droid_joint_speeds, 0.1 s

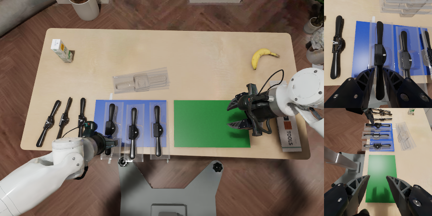R joints 34 -50 -54 -80 66 4 62, 471 -167 229, -3 47 -88, 100 6 0, 41. L joints 12 -15 16 -113 -125 26 40, 397 267 60, 36 -11 -93, 6 -99 14, 19. Camera 293 32 854, 29 3 -96, 7 -100 -1

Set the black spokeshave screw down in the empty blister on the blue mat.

[0.00, 0.00, 0.00, 0.00, 0.00, 0.00, 0.00, 0.47, 0.03, -0.03, 0.02, 0.03, 0.04, -0.03, -0.04, 1.00]
